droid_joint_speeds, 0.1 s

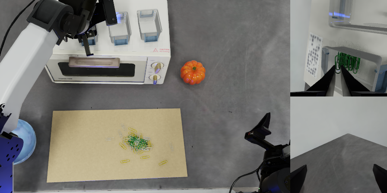R joints -35 2 10 -10 -12 18, 210 -403 197, 91 -40 -7, -41 -86 -30, 88. L joints -29 119 130 -64 -16 55, 484 101 247, 62 -2 -79, -77 -20 -60, 6. Camera -5 2 857, 41 -8 -91, -3 -100 7

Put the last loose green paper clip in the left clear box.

[0.00, 0.00, 0.00, 0.00, 0.00, 0.00, 0.00, 0.00, 0.09, 0.31, -0.23, 0.00, 0.00, 0.76]
